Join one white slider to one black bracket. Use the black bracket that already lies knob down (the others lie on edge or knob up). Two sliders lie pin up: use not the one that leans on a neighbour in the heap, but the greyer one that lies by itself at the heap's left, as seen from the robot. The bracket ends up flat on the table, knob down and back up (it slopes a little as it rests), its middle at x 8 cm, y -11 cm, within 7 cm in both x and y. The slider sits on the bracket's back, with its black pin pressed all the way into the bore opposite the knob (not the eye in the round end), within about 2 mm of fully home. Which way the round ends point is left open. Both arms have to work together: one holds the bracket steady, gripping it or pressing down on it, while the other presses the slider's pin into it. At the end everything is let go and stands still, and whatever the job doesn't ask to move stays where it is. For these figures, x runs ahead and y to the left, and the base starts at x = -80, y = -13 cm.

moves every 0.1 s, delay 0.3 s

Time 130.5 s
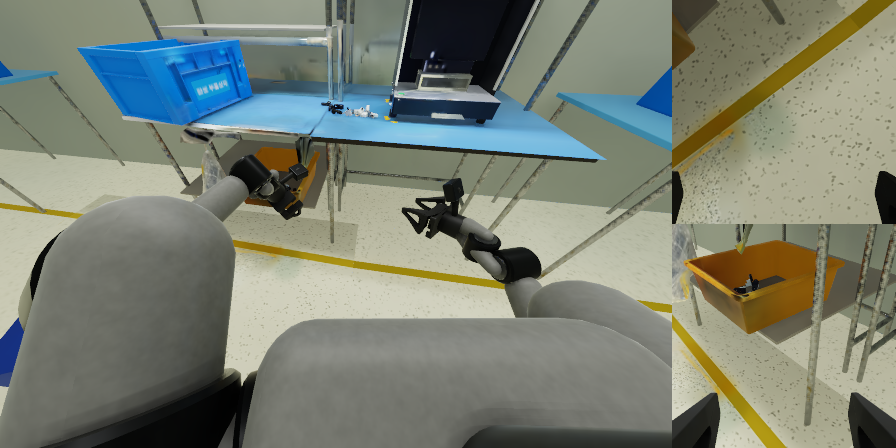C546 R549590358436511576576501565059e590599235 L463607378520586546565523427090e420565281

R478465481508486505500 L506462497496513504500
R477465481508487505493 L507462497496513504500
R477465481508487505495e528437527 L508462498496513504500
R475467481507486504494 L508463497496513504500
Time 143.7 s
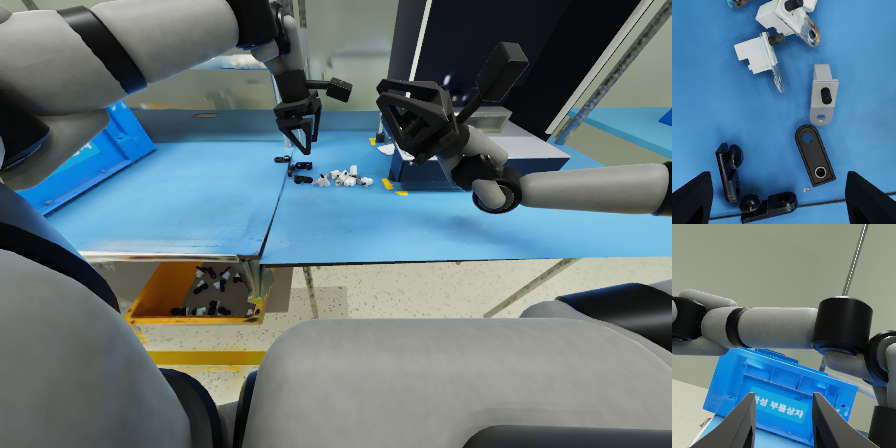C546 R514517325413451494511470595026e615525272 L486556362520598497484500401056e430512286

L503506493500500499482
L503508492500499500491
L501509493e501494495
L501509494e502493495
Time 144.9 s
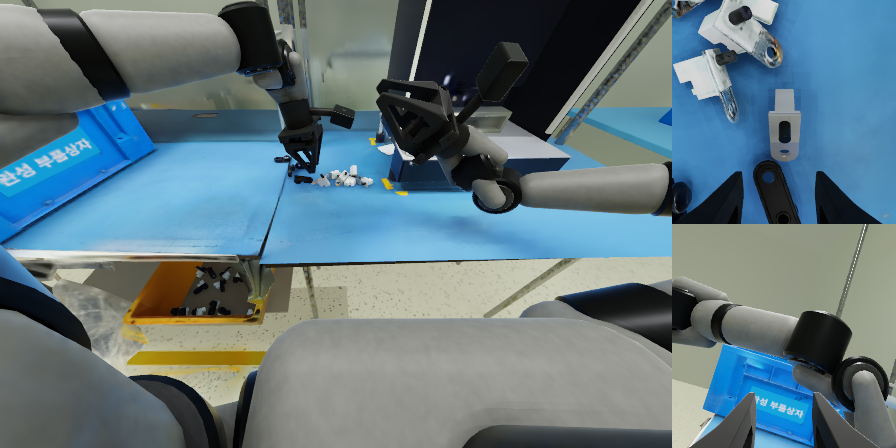C546 R514517325413451494511470595026e615525272 L487563355520598497486500401033e428509281

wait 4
L501507499500500499500
L502513499
L502516498499499499500
L500510499
L501506500
L502506500
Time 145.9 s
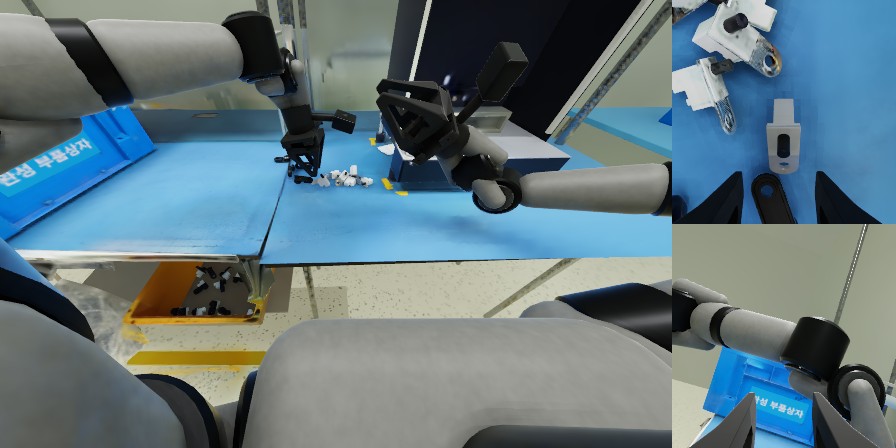C546 R514517325413451494511470595026e615525272 L488566355521598498486501401033e428509282

L501508500
L502509500
L502508500
L502508500
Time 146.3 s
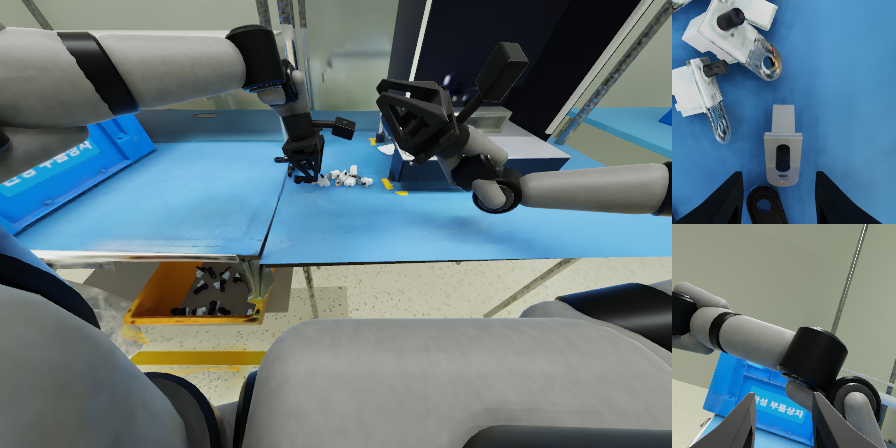C546 R514517325413451494511470595026e615525272 L488569355521598498487500401033e428511282

L501505500
L501502500
L500501501
hold
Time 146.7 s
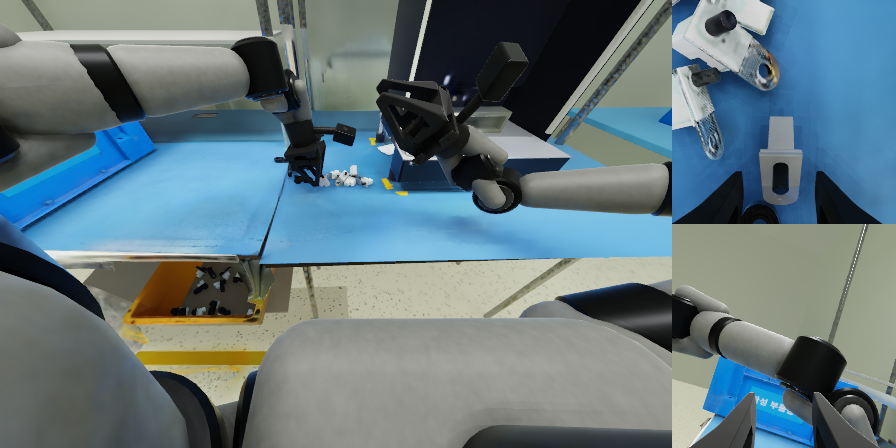C546 R514517325413451494511470595026e615525272 L489572354522598497487500401033e428512283

hold
L500500501500500501467
L500500501500500501467
L499500501500500501482
L499500500500500500488
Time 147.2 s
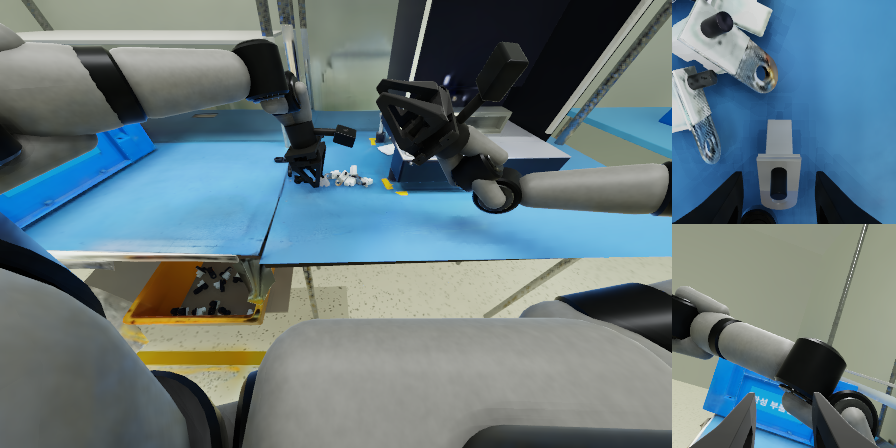C546 R514517325413451494511470595026e615525272 L489572354522598497487500401026e428512283

L499500500500500500486
L499500500500500500486
L499500500500500500486
hold
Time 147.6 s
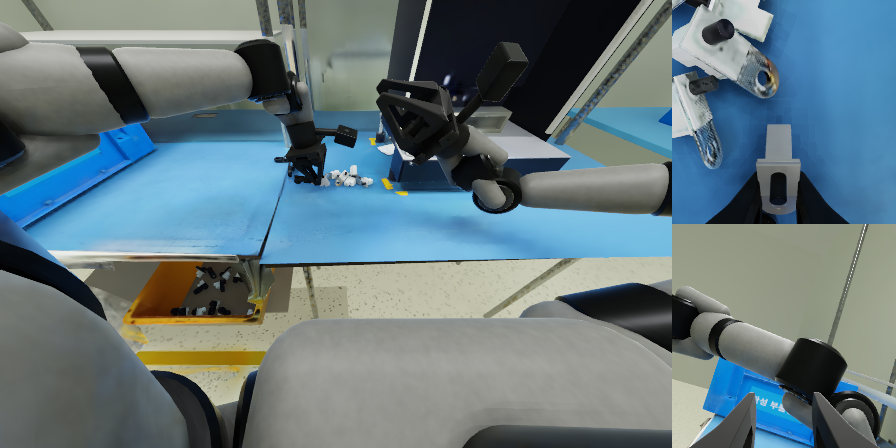C546 R514517325413451494511470595026e615525272 L490572354521598497486500401015e428512283

hold
L500497500
L500495500
L500488500
L500482499
L500484501
L499492501
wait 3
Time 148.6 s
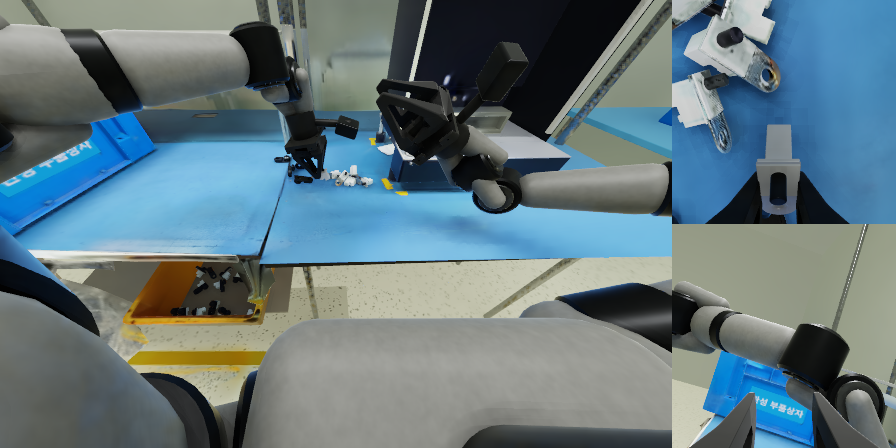C546 R514517325413451494511470595026e615525272 L490568355521598498486501401015e428510282

R498499500 L499490494499501492490
R497498500 L498480489500502484490
R496498500 L496474487501502481490
R496497500e500507501 L496476487502502481490
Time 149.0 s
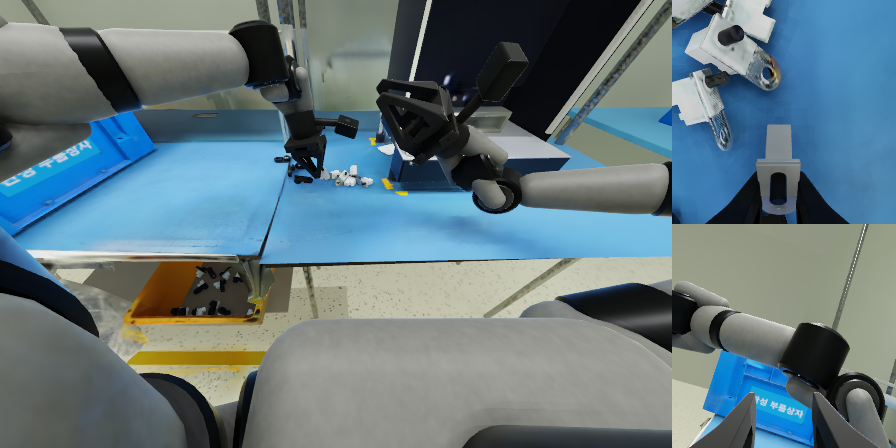C546 R514517325413451494511470595026e615525272 L490567354523597497486500401015e428510281

R496496501e500509501 L497477487502502481490
R497498503 L497476487501502481490
R498498505 L497475487501502481490
R495496502 L498475488502502481490
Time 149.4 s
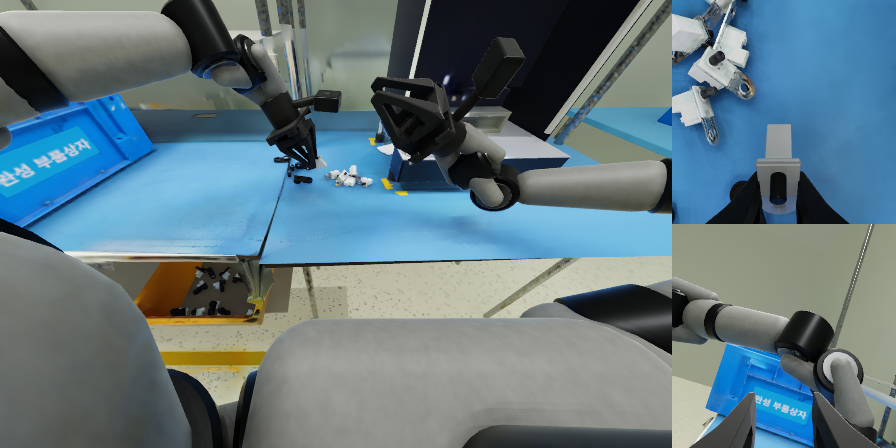C546 R511516324413452492509468594026e614525273 L488557349547588496483504402015e421510272

R494496501 L498475488502502481490
R494495501e498504503 L498475487502502480490
R494494501e498505503 L499475487502502480490
R495497503 L501475488501502481490
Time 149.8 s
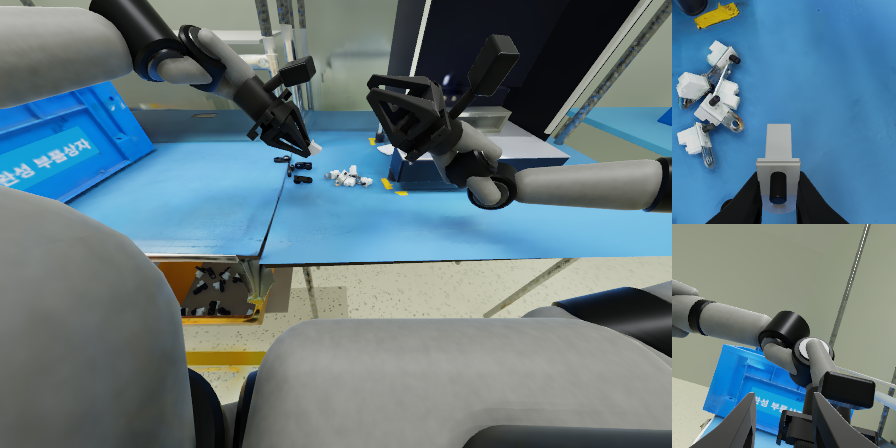C546 R510516325413452494510470595026e614526273 L487547344569572494482510402015e416509263

R494498504 L505475488501502481490
R491495501 L507475487501503481490
R491494501 L507476487501503481490
R491494500 L507475488501502481490
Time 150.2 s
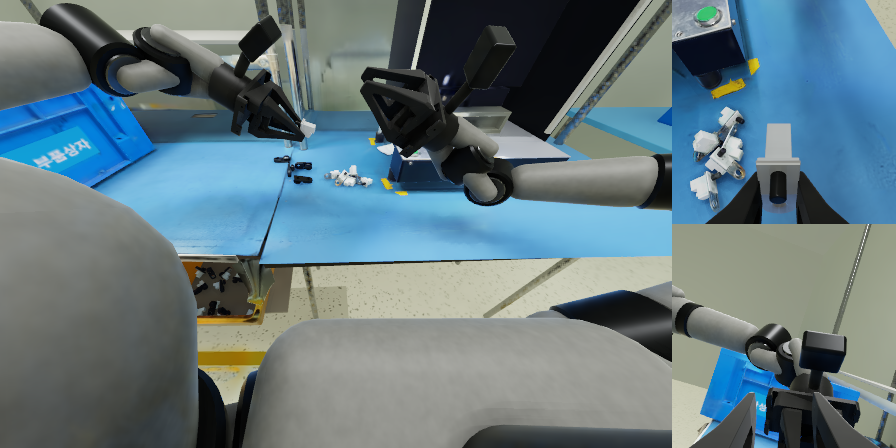C546 R508514325413451494510469595026e613526274 L487536339586551493482517403015e415508256

R492493500e496500505 L507475487501503481490
R492493500e496501505 L507475487501503480490
R493496502 L506478487500503482490
R494499503 L505482488500503485490
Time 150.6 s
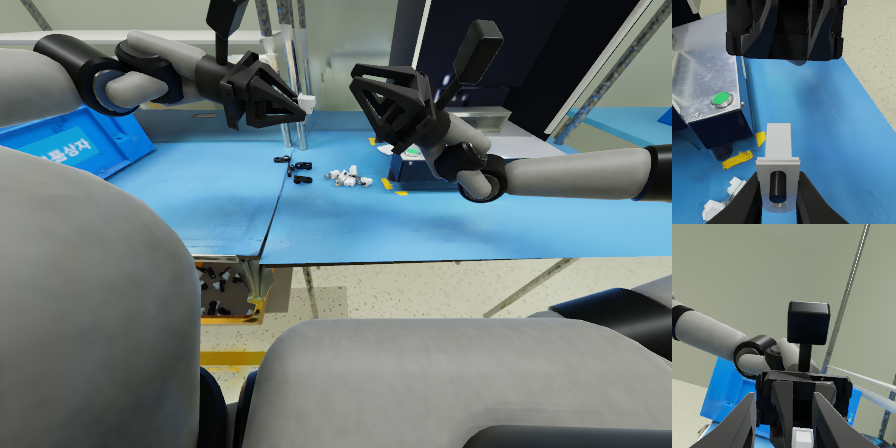C546 R504512325413452494510469595026e611524276 L489526334596526491484523404015e414508253

R494497500 L505484491501502488490
R497497501 L504491494500502493490
R497497501 L503492495500502494490
R497497501 L503491494500502493490
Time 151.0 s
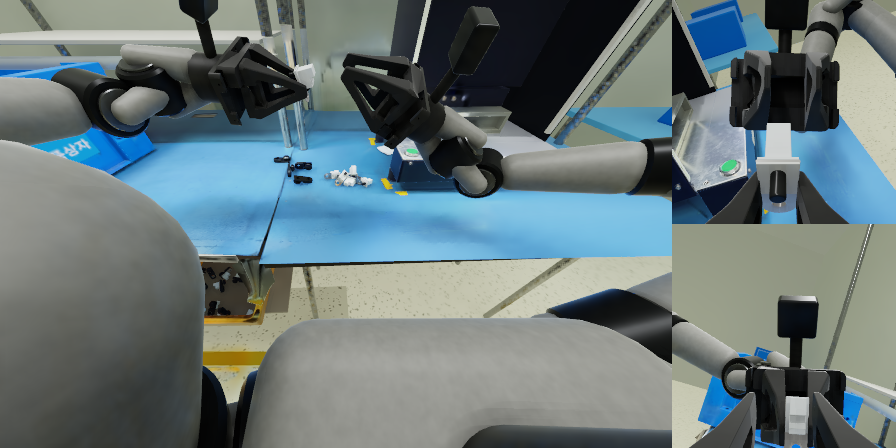C546 R502511325413451494510469595026e610524278 L490517330599504488487527405015e414508251

R497497500e499503502 L504491493500502493490
R497497500e499504502 L504493494500501494490
R498499502 L503492495500501494490
R499500503 L503492495500501494490
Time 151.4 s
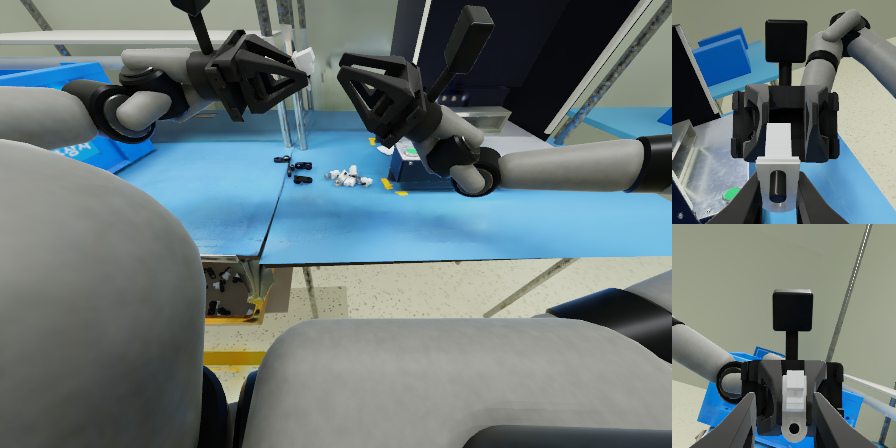C546 R501510325413452494510469595026e609523278 L491514329599495486488528405015e414508251

R498499501 L503493496500501495490
R498499501 L502496496500501497490
R498499501 L502498498
L502499498
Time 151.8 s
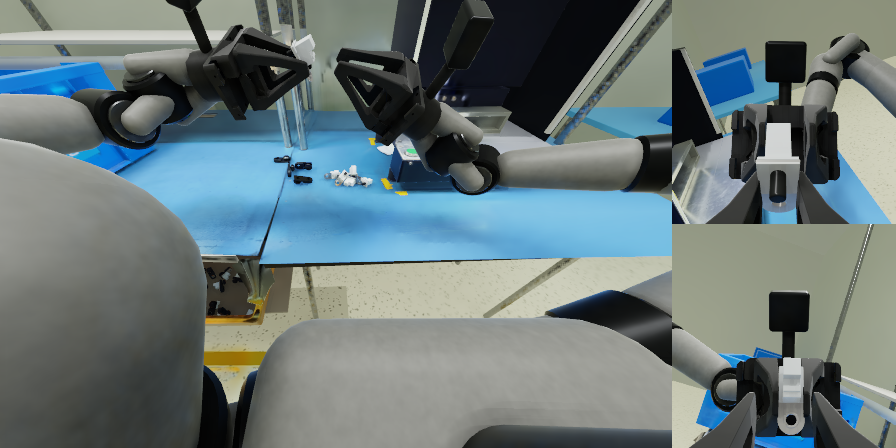C546 R500510325413451494510469595026e609524279 L492511327598488486490529405015e414509251

L502499498
L502499498
L502499498
L501499499
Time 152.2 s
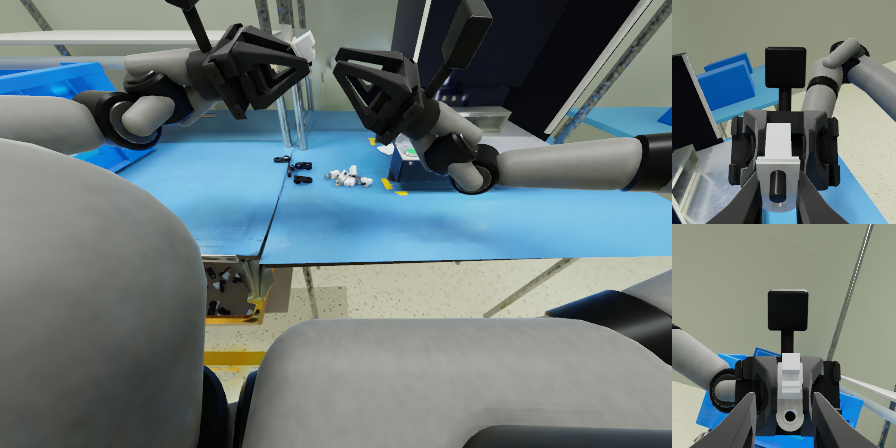C546 R500509325413451494510469595026e609524279 L492510327598487486490529405015e414509251

hold
hold
R494497500500500501500
R489494501
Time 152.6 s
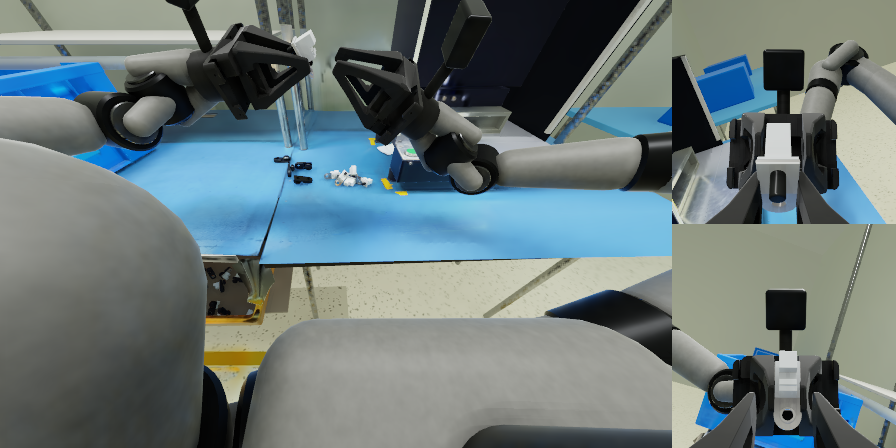C546 R500509325413451494511470595026e609523279 L492510327598486485490529405015e414509251

R488494499499500501500
R493496499
R495495498
R494495498
R494494498
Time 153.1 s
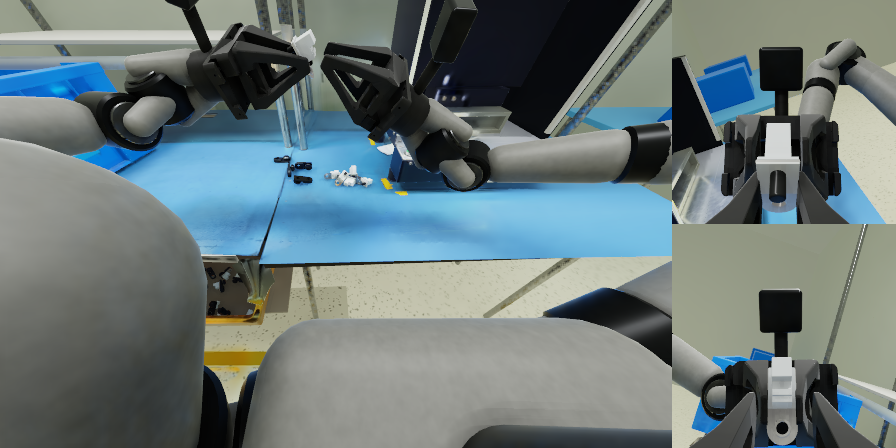C546 R496508326413451496512471595026e606521281 L492510327598486485490529405015e414509251

R494494498e498501502
R495495499e498503502
R496499501
R498503502
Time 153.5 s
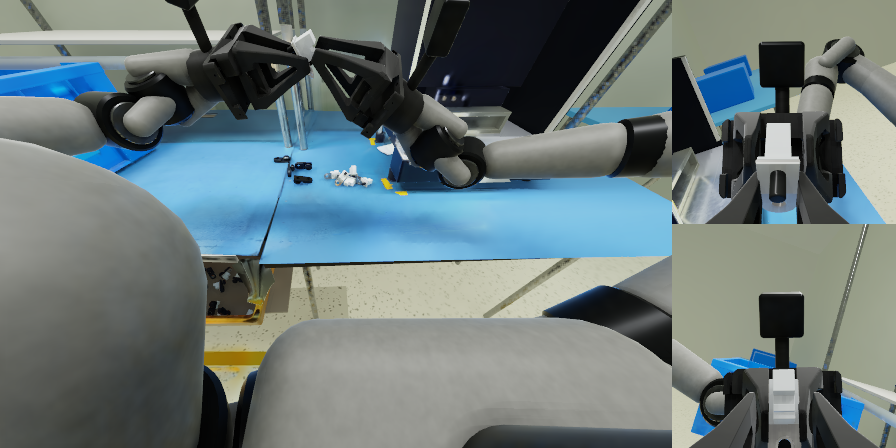C546 R493506325413451495511471595026e605520283 L492510327598486485490529405015e414509251

R499501501
hold
hold
R500500500500500500474
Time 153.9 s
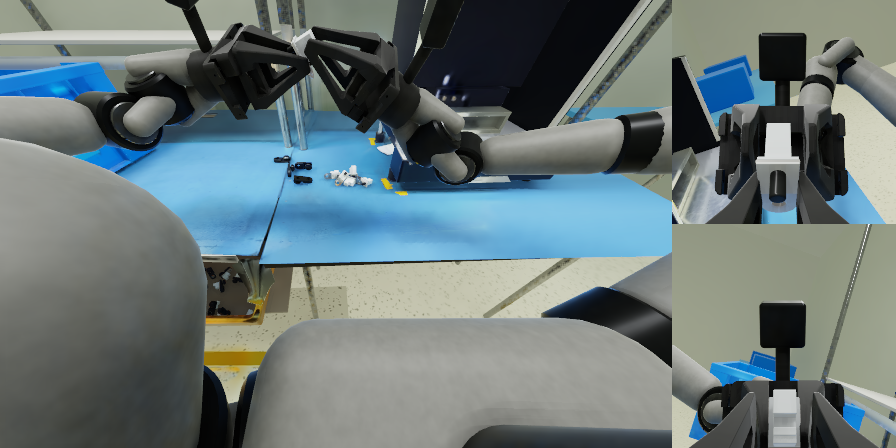C546 R492505325413450495511470595026e604520283 L492510327598486485490529405015e414509251

R500500500500500500474
R500500500500500500488
R500500500500500500492
R500500500500500500492
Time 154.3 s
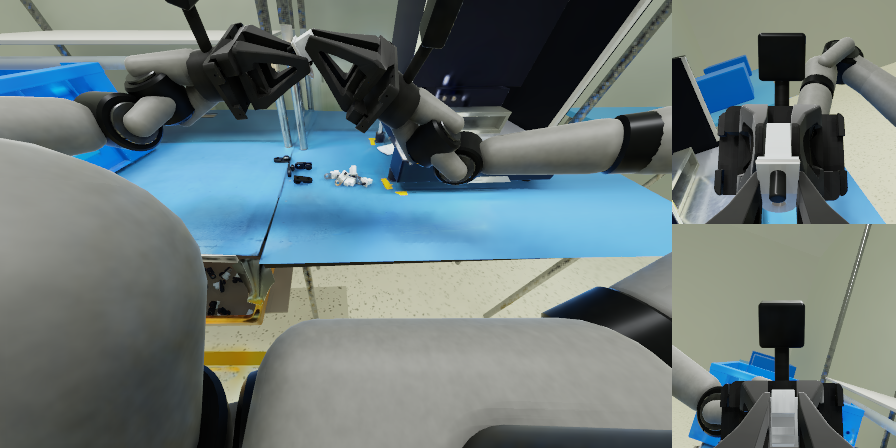C546 R492505325413450495511470595011e604520283 L492510327598486485490529405015e414509251

R500500500500500500492
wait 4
L500500500500500500514
L500500499500500500512
L500500499500500500511
hold
hold
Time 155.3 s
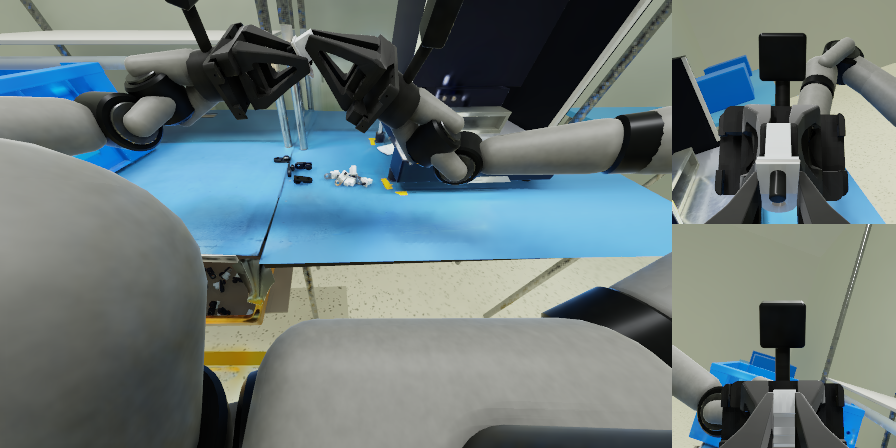C546 R492505325413450495511470595009e604520283 L492510327598486485490529405021e414509251

hold
R503503500500500499492 L489503503
R506506500499500498492 L477506505500499501500
R508512500498501495492 L473514512498496506500
R508516500498502493492 L476520515496494510500
R506520498497502490492 L482528516495493514500
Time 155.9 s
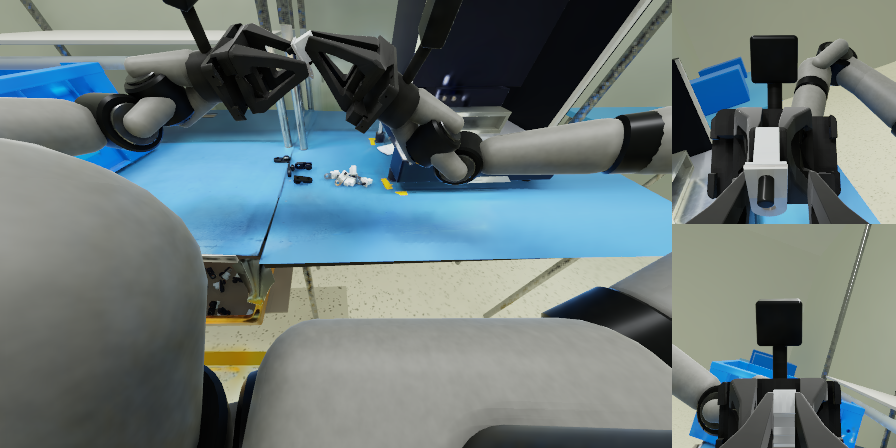C546 R492506325413451495511471595009e604520283 L491511326598486483488530405026e414509250

R504522495497501487492 L484531517494492516500
R504523496497501486492 L484532520494490517500
R504522496497501486492e513511483 L484530521494490517500
R503523496497502486492e513514483 L484529521495490517500
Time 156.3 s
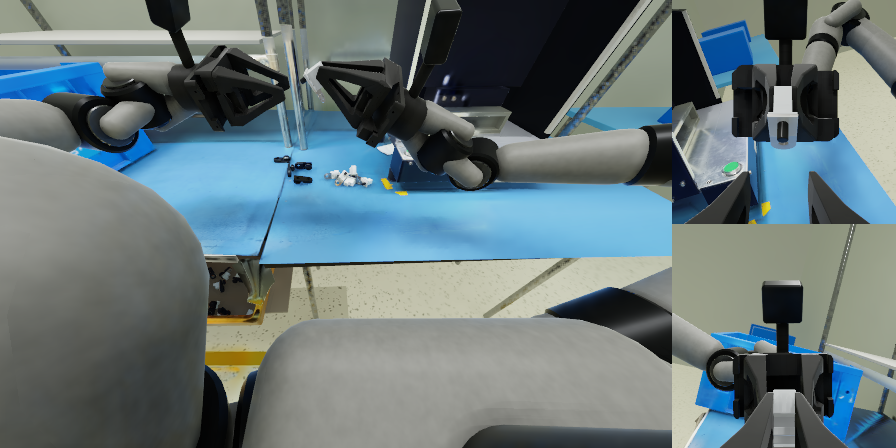C546 R494514327408461502512477596009e609522278 L483519331599500490490523403026e414508249

R505524496496502487492 L484529521495490517500
R505526497495502487492 L485529521495490516505
R504524498496502487492 L485530521495490516505
R503522497497502486492 L485529520495491517500
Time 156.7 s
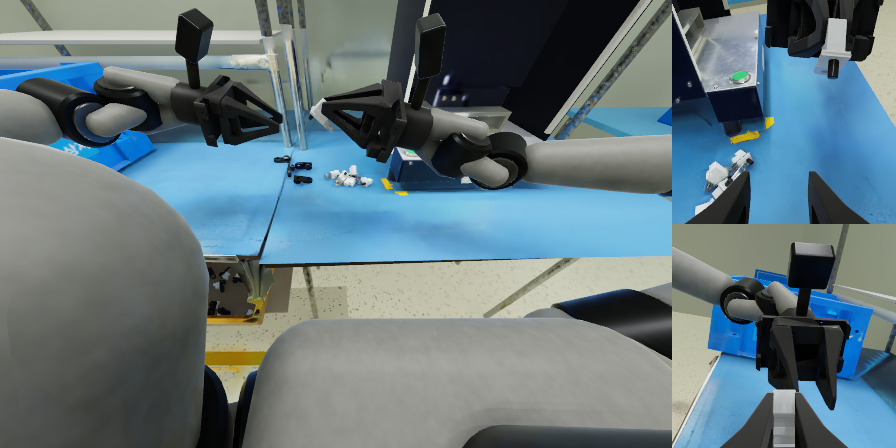C546 R495523326402481507510481598009e613524272 L477533338597523501498513401026e414508249

R503524497497502486492e505510492 L485528520495491517500
R503524497497501486492e504512493 L485528521496491516500
R505525501495502488492 L485528521496491516500
R505516502497502493492 L490516515498494510500
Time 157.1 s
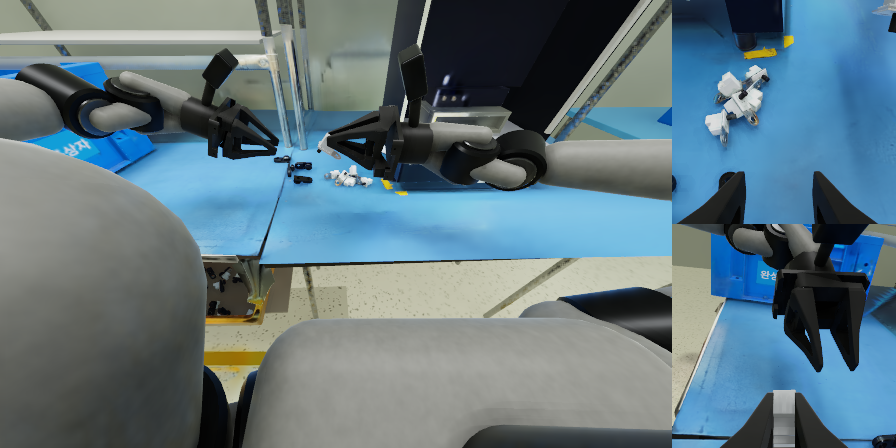C546 R496534326401502510510487599009e615526268 L471546344589545508507505400031e414508251

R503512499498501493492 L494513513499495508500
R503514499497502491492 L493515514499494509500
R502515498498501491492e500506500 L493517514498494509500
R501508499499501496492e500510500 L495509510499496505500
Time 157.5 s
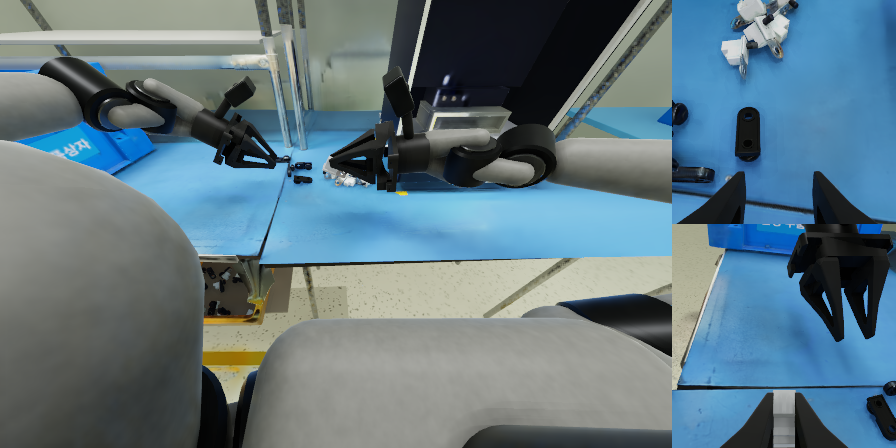C546 R497543326402517512511491599009e616528267 L468556349579561511514500401031e414510255

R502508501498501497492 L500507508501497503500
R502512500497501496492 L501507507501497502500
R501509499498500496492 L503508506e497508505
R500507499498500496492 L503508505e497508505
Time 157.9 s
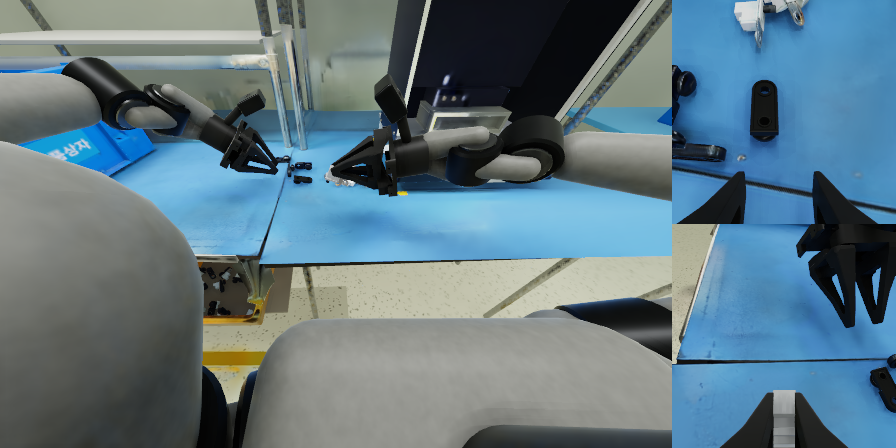C546 R498547325405527514512492599009e616529267 L467561352573568513518499402031e414511258

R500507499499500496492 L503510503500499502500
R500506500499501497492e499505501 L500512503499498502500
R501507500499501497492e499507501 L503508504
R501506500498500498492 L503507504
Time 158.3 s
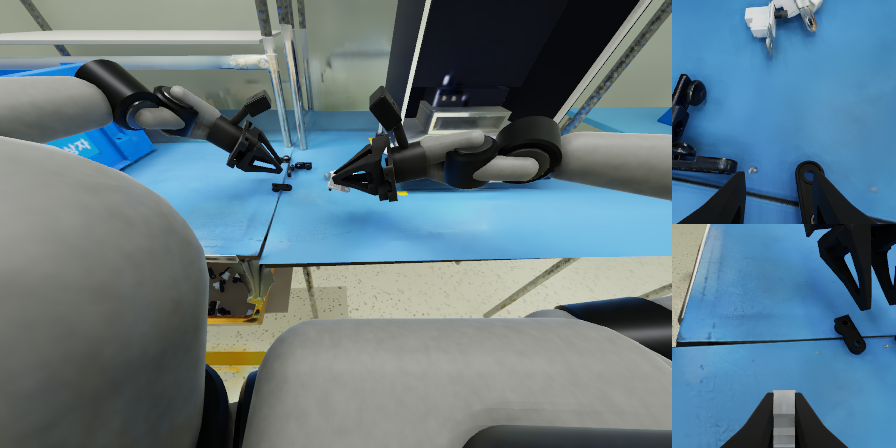C546 R499550325406532513512494599009e616528267 L468562354572568514519500402031e413513259

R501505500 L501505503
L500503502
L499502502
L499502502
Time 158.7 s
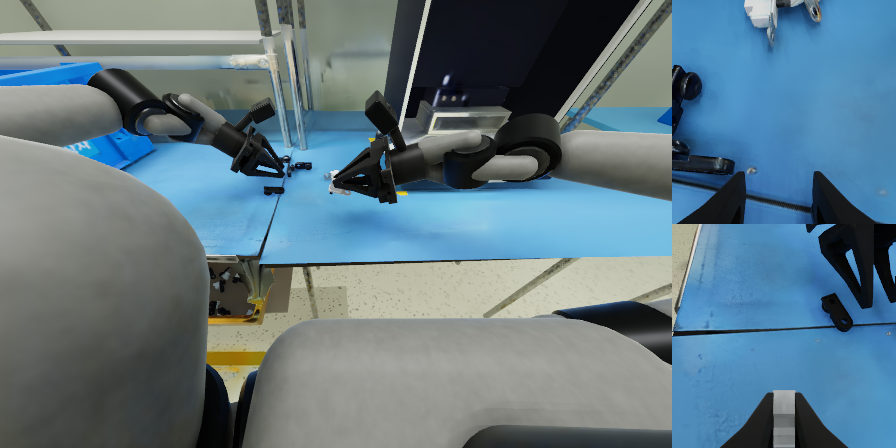C546 R499552325408536514513495599009e615529267 L469565354571569514520500402031e413514261

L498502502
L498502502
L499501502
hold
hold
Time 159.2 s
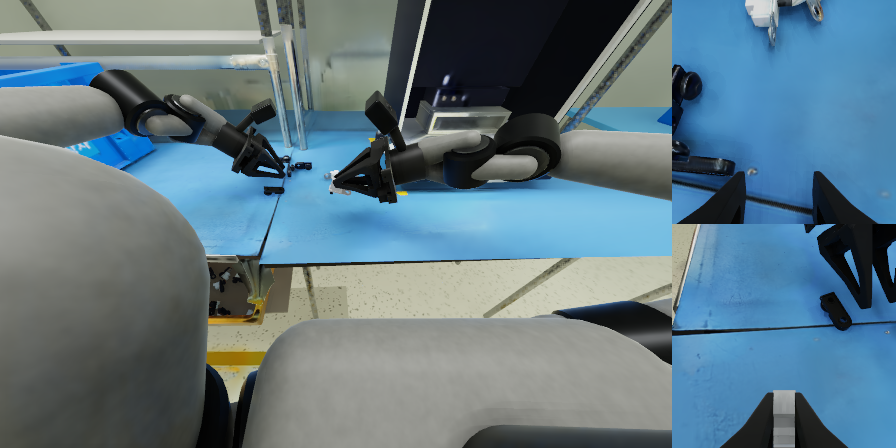C546 R499552326408536514513495599009e615529268 L469565355571569515520500402031e413514261

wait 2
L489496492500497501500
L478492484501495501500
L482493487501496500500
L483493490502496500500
